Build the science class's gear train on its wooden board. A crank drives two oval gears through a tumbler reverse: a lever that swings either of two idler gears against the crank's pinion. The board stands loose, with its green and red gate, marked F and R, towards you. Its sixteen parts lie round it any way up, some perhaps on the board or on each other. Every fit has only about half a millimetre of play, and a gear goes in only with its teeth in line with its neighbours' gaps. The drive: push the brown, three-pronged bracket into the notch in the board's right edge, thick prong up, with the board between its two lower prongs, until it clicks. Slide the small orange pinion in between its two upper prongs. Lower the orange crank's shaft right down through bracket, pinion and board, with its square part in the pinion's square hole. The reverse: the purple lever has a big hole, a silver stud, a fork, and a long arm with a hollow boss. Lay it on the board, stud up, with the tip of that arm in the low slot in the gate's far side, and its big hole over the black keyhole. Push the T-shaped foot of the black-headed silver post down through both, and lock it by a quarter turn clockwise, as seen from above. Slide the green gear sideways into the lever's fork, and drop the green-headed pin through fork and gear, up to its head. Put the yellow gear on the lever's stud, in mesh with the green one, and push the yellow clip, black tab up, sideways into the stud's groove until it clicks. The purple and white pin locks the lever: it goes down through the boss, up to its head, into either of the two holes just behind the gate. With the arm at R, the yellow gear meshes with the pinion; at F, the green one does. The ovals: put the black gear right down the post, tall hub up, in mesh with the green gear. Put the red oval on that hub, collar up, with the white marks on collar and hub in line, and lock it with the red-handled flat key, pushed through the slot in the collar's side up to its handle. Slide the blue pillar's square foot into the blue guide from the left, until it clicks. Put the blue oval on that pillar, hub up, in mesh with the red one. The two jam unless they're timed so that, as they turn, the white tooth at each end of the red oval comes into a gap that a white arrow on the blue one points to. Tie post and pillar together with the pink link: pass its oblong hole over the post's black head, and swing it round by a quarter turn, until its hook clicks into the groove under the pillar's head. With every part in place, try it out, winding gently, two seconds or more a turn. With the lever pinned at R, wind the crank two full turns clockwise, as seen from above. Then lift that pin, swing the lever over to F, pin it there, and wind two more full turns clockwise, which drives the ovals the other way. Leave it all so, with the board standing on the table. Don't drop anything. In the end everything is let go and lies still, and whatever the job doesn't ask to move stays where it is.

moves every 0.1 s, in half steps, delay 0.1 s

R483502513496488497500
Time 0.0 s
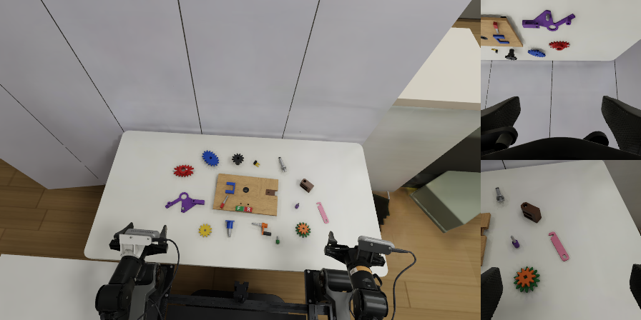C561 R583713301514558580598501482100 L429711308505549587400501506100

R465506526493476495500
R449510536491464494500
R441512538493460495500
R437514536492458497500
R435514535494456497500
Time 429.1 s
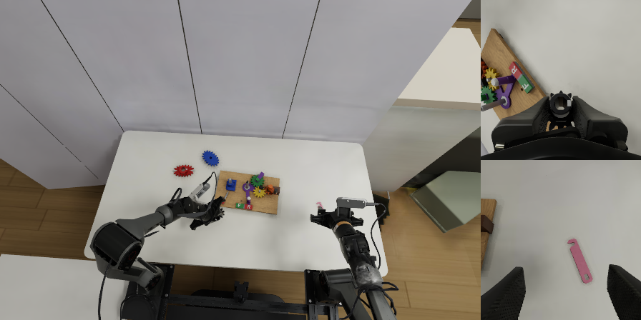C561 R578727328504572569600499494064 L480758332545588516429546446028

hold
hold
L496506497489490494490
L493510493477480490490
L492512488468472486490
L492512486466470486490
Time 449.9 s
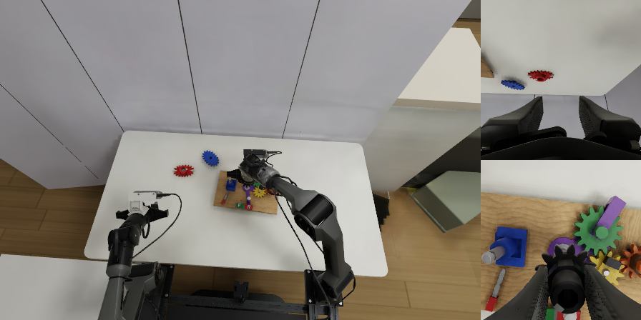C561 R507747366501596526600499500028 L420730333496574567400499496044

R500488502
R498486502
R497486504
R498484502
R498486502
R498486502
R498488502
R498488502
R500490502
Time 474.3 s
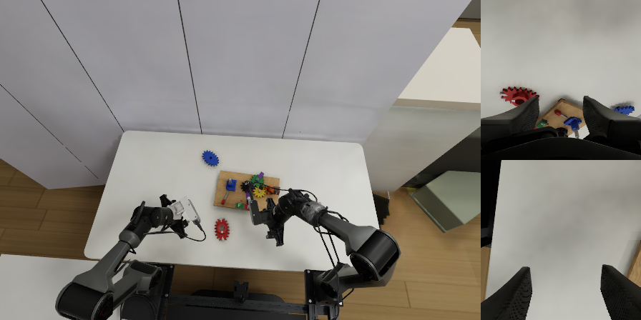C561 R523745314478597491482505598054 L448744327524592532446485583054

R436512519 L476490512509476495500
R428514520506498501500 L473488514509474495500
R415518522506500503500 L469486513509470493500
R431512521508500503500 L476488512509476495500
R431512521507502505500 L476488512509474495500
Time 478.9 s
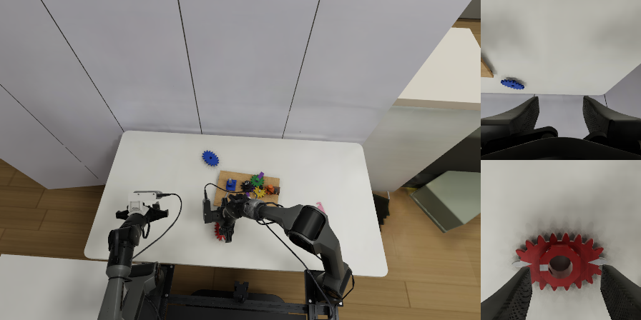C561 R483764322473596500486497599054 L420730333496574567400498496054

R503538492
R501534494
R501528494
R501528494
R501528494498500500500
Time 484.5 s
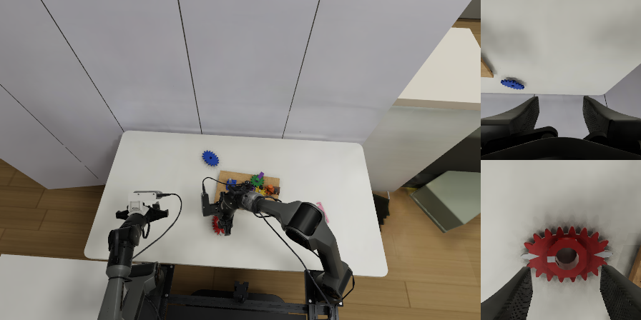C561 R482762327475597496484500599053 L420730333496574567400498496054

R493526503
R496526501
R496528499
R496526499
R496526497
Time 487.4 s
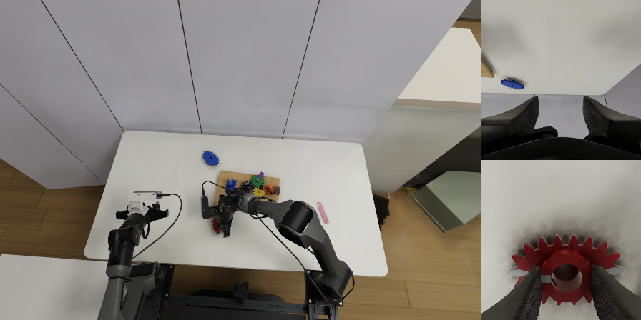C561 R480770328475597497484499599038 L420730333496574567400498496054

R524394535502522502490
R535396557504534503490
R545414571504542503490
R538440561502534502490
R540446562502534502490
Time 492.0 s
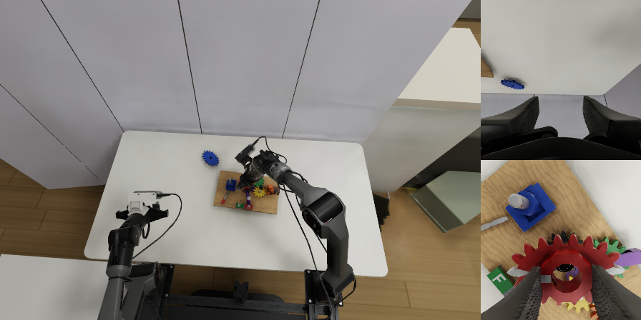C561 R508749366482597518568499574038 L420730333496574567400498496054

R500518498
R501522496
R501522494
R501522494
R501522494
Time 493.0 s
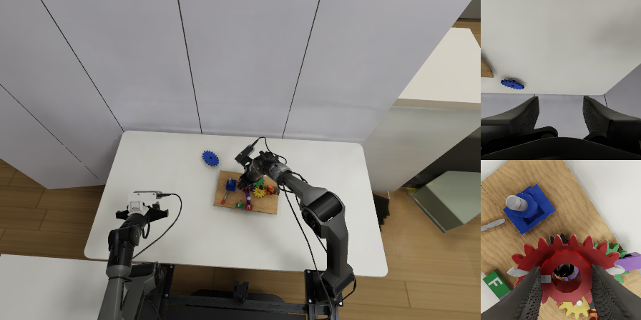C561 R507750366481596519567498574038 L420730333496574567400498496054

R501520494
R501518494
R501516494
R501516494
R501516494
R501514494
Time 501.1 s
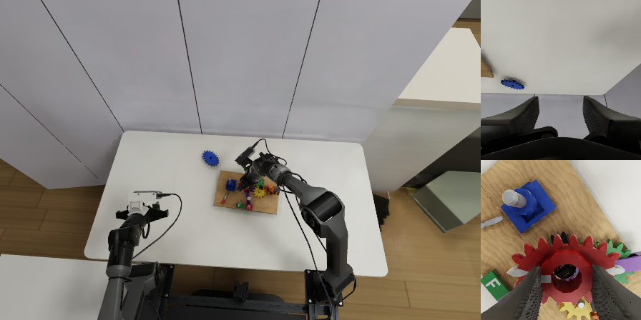C561 R508752366481596519567499574038 L420730333496574567400498496054

R499498496
R501500494
R501502492
R503502494
R505504495
R505504495
R503504496
R502502498
R500502498
R498500498
R496498497
R497498495
R499500494
R499502494
R501504494
R501504494
R501506494
R503506494
R503506494
R503504494
R501506494
R503506494
R503506494
R503506494
R503506494
R499500494
R497496495
R497498495
R496498497
R496498497
R496498497
R497500495
R497502493
R499502496
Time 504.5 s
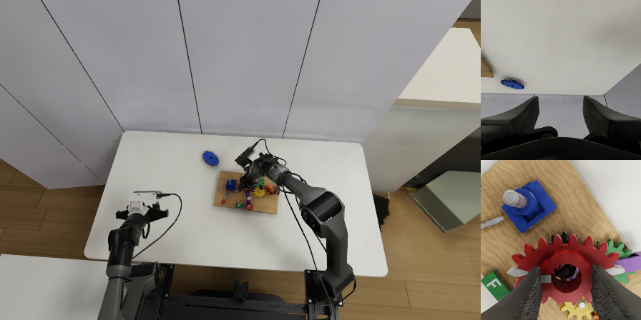C561 R508752365481596519567499574038 L420730333496574567400498496054

R501504496
R500504498
R500504500
R498502500
R496502501
R494500499
R494498497
R495500495
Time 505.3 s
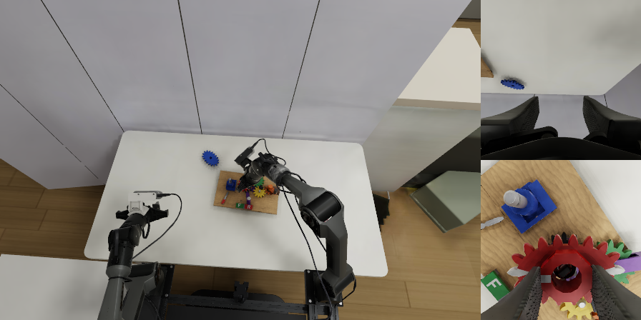C561 R507753365482597518567499574038 L420730333496574567400498496054

R497498495
R498490498
R500490500
R500490502
R497488506
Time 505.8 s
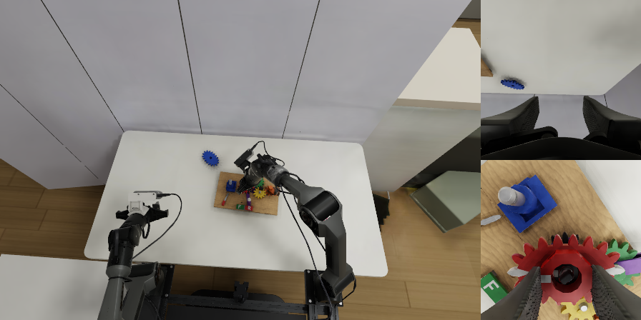C561 R508755364483597516566499575038 L420730333496574567400498496054

R497486506
R497484506
R497484506
R497484506
R497486506
R497486506
R497486506
R497488506
R497488506
R497490506
R497494504
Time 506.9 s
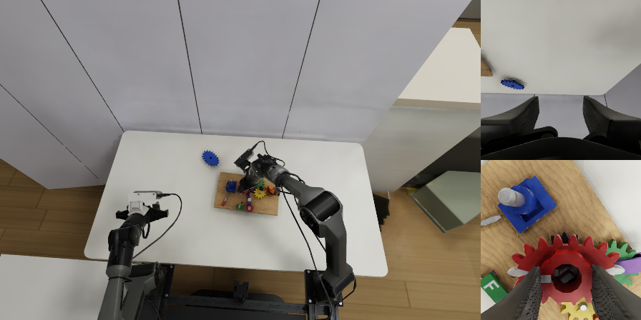C561 R508754364483597517566499575038 L420730333496574567400498496054

R499496504
R499498504
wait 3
R500506502
R500512500
R502516500
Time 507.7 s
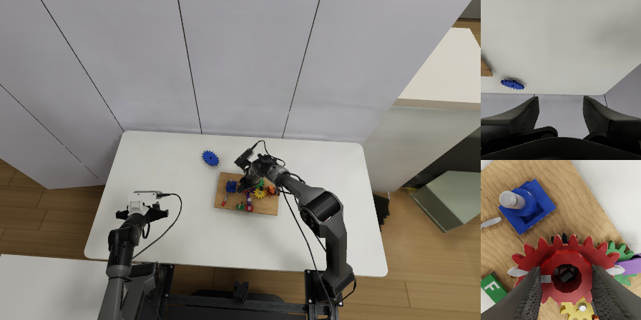C561 R508754364482597517567499575038 L420730333496574567400498496054

R502518498
R502522498500498500490
R502522498
R500522500500498502490
R502520500
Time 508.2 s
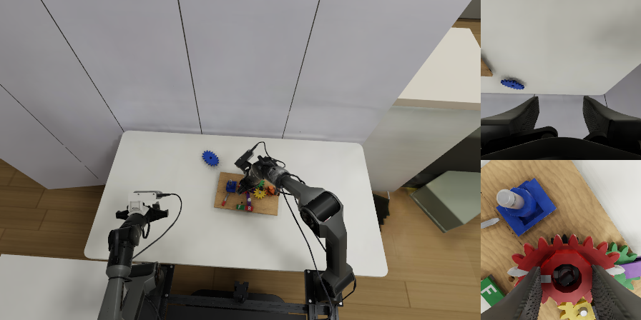C561 R507756364481597519566498575038 L420730333496574567400498496054

R502518500
R502516500
R502514500
R502514500
R500514500
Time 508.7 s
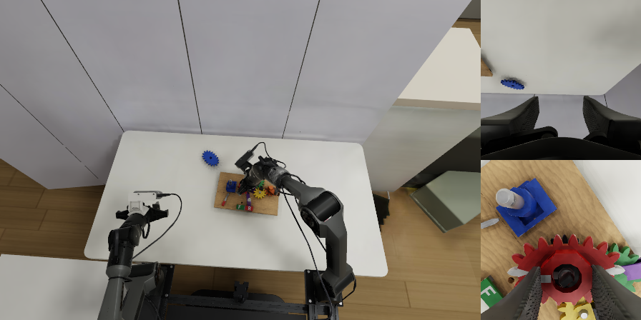C561 R507756364480596519566499575038 L420730333496574567400498496054

R500512500
R500508500
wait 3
R500498500
R502496500
R502498498500500500514
R502498498500500500512
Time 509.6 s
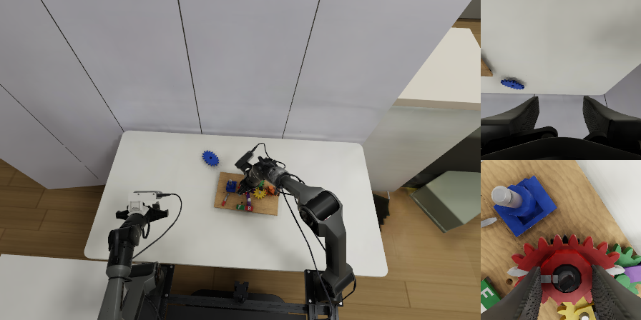C561 R508758364481596518566499575038 L420730333496574567400498496054

R500498498500500500510
R503498496
R503498496
R503498496
R503498496
R503498496
R503498496
R503498496
hold
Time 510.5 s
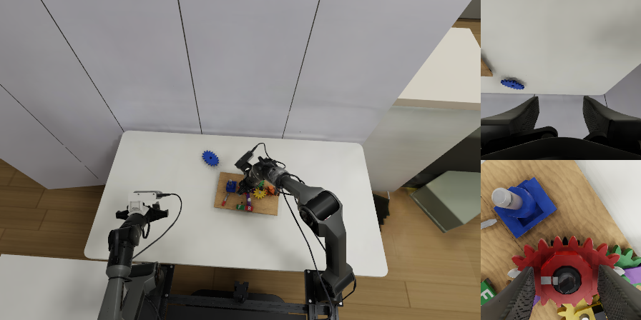C561 R507758364480596518566499575049 L420730333496574567400498496054

hold
hold
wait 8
R502482500
R502462498
R495452491498510500500
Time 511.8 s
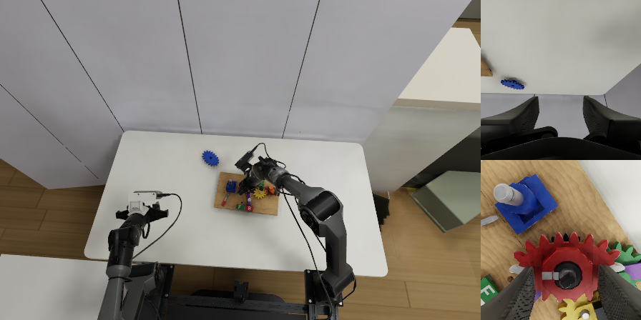C561 R508757363481597517566500575049 L420730333496574567400498496054

R488450488494518501500
R475468481492530501477
R463484477490538498477
R460496475490542498489
R457504476490546498500
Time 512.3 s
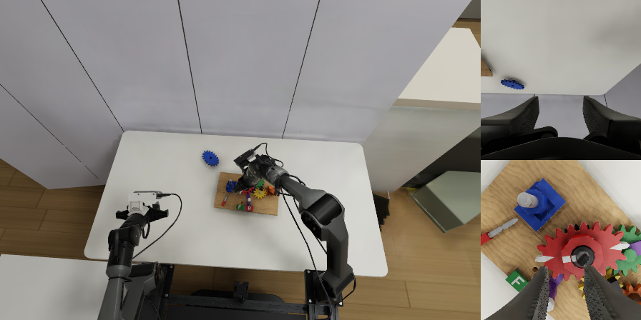C561 R505749360484597515579503562027 L420730333496574567400498496054

R459514477490546496500
R461516477491546494500
R462514475493546495500
R462514475495546495500
R460512475497548495500
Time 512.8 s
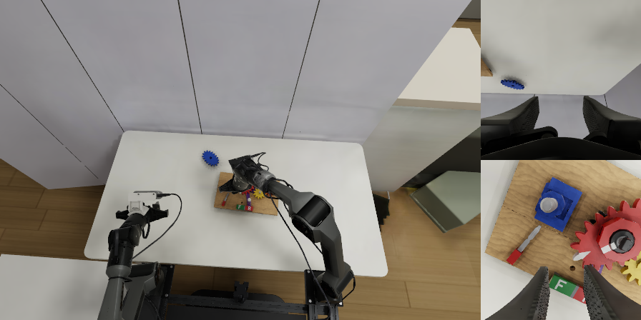C561 R497750355491599514595504532027 L420730333496574567400498496054

R459512477499548496500
R461512477499548496500
R463514477501546496500
R463514477503546496500
R463514477503546496500
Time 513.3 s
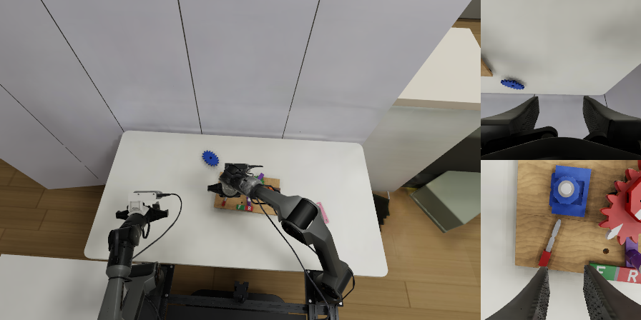C561 R489751350497599515600503498027 L420730333496574567400498496054

R476512484503532496500
R478510486503528496500
R480510488505526497500
R478510488504526499500
R483510491504518499500
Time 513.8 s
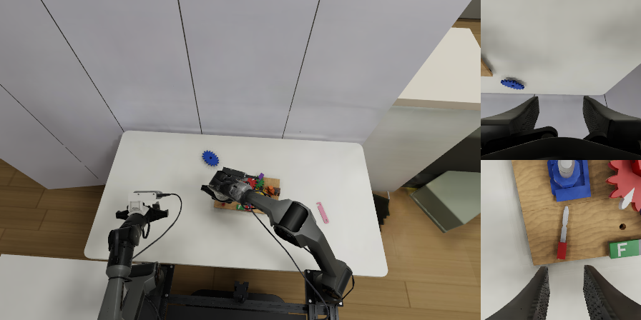C561 R483752347502599517596503473027 L420730333496574567400498496054

R490516496503512496500
R494520499501506494500
R494524499501506494500
R494526497501504494500
R494524499501504494500
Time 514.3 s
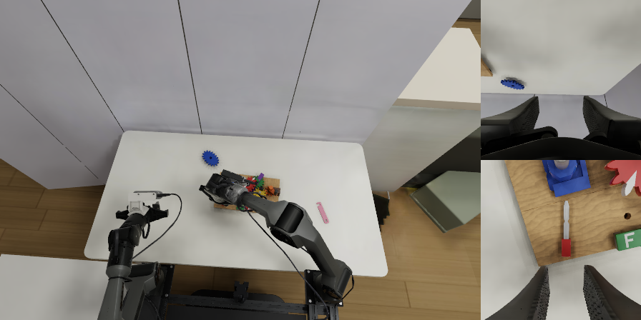C561 R482754346504598517594502465027 L420730333496574567400498496054

R494518499
R496512499
R496508499
R496508499
R496508499
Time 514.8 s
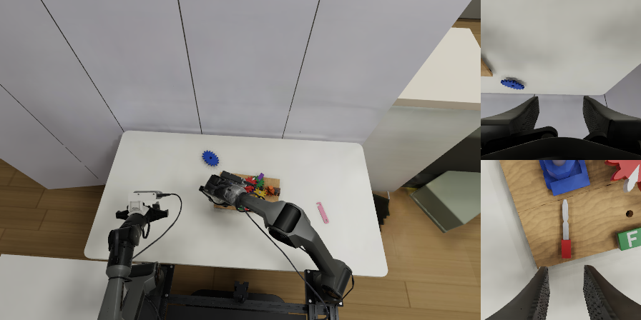C561 R482756346505598517593501463027 L420730333496574567400498496054

R496508499
R498506500
R498504500
hold
hold
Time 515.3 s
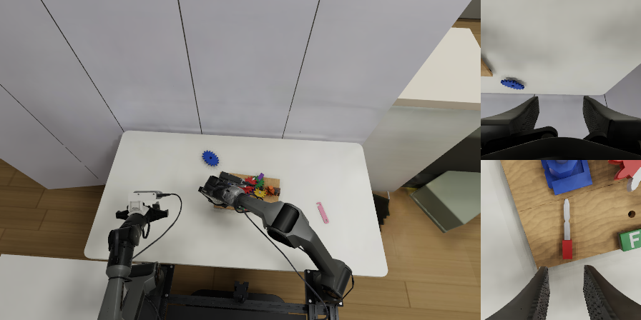C561 R481757346507598518593500464027 L420730333496574567400498496054

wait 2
R504520501
R506534501
R508544501
R506540503
R503534507
R503528509
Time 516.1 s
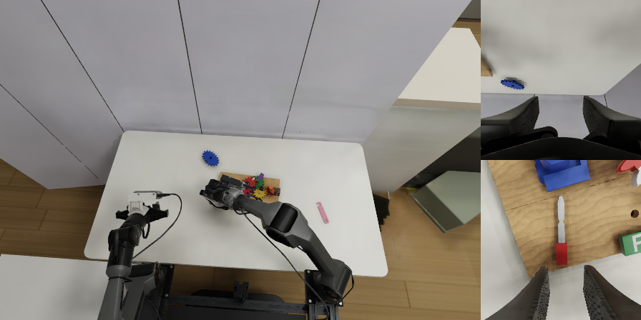C561 R482762345508598517593499464027 L420730333496574567400498496054

R503526509
R505526509
R505524509
R505520509
R503518509
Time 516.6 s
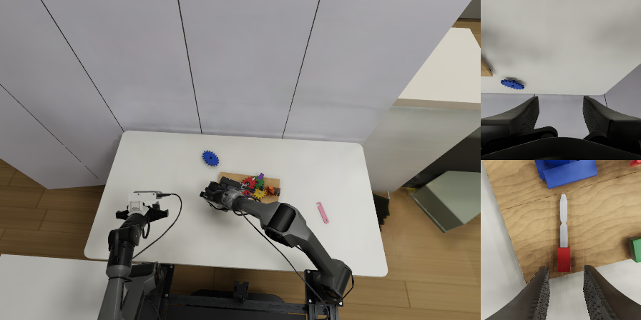C561 R482766345508598518593499464027 L420730333496574567400498496054

R503518509
R503514509
R503510509
R505506509
R503504509
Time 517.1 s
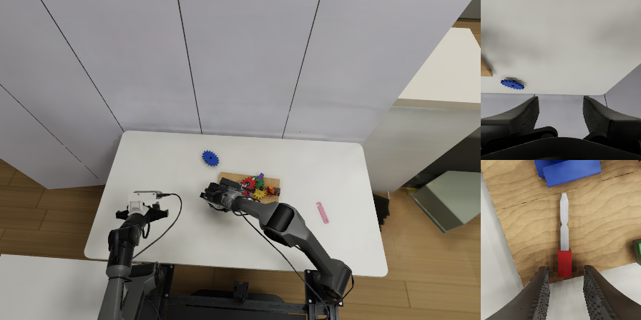C561 R482768345508598517593499465027 L420730333496574567400498496054

R503504509500502502474
R503504507500502502474
R504504503500502502488
R502504500500502500492
R502504500500500500492
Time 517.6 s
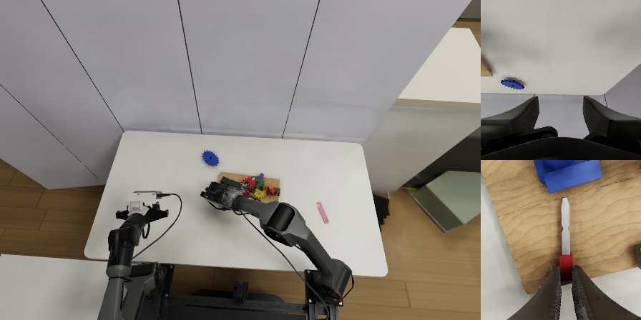C561 R482768346507598518593500464009 L420730333496574567400498496054

R502502500500500500492
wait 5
R502486500
R502468500
R510440500500494500492
R514412500498486502492
R525416498498472502492
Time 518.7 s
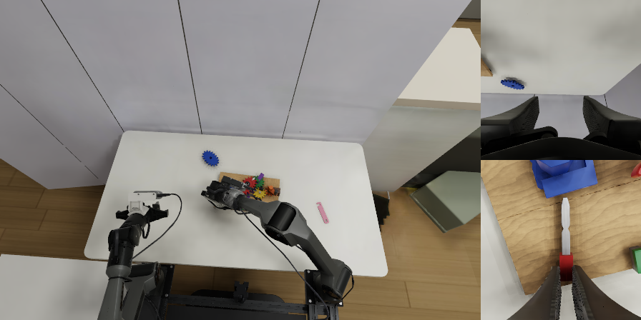C561 R483765346507598518594500465009 L420730333496574567400498496054

R536434494494462501492
R542456493494456501492
R539466495495452503492
R537466498497450508492
R535466498499450508492
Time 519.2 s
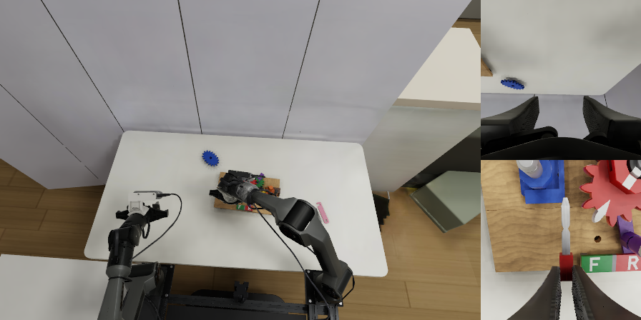C561 R493757346504599514599498490009 L420730333496574567400498496054

R535466498501450508492
R535468500503450509492
R536470500505450509492
R536470500506450511492
R538472501508450510492
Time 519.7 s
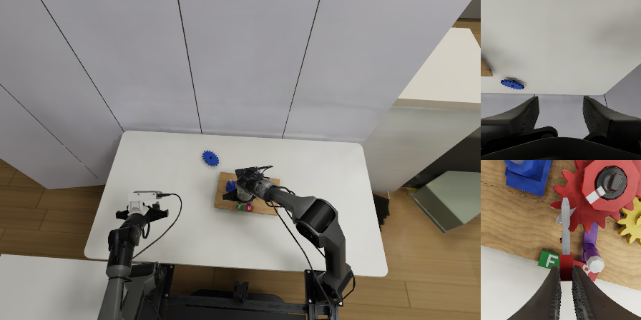C561 R504754346496599512597501524009 L420730333496574567400498496054

R538474503510450510492
R538476504513452508492
R538478504513452508492
R540482505515452509492
R538484504515454507492
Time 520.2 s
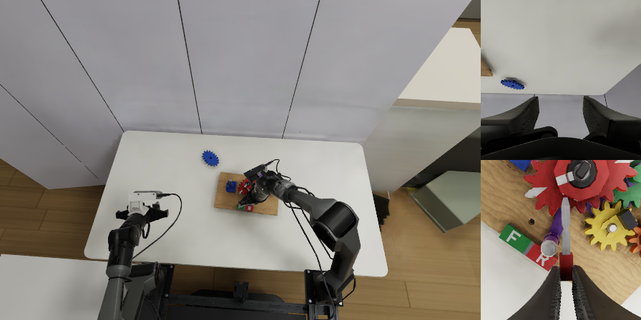C561 R516753346488598514584503554009 L420730333496574567400498496054

R524484504513466506492
R511490504511476506492
R505496505509482506492
R503498505508484503492
R501496504508486503492
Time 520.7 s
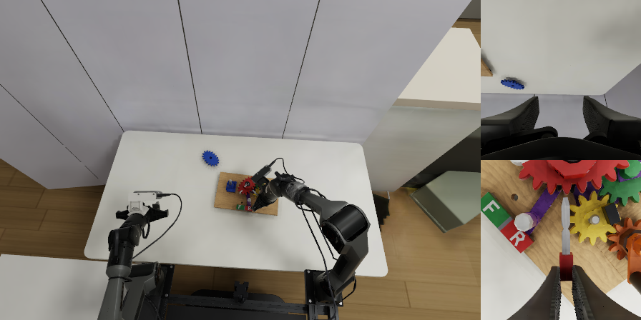C561 R523755346484598515571501570009 L420730333496574567400498496054

R499494504506488503492
R495496505505492505492
R489498506505496505492
R487500506505498507492
R487498504503498505492
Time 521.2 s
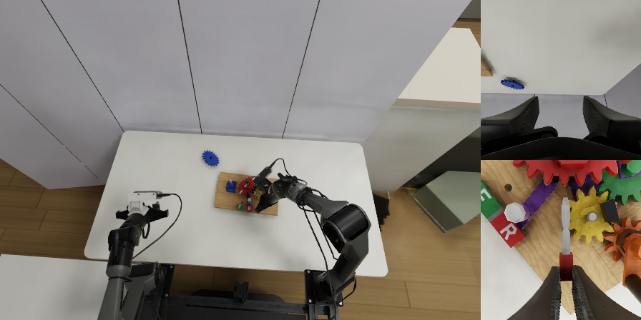C561 R525758347483597516567499574009 L420730333496574567400498496054

R487498502
R487496502
R487494502
R487494502
R487492502
R489492502
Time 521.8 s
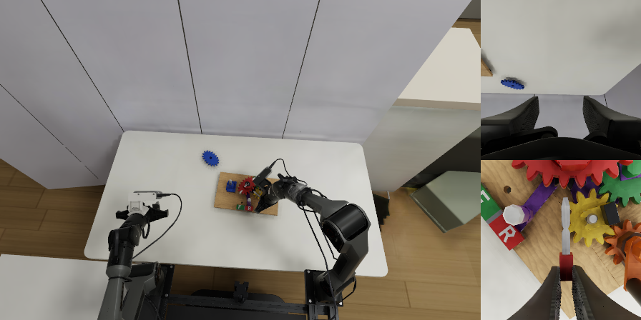C561 R525758347482597517567499574009 L420730333496574567400498496054

R491492503
R493494503
R496496501
R496498499
hold
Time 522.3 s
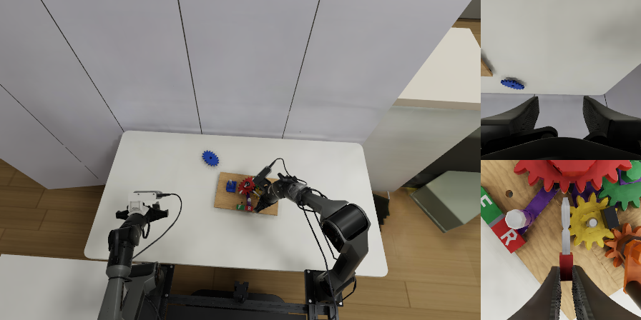C561 R524758347481597517567500574009 L420730333496574567400498496054

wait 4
R496500501
R489502504499498496492
R491502503
R492504501497500493492
R494506501497500493492
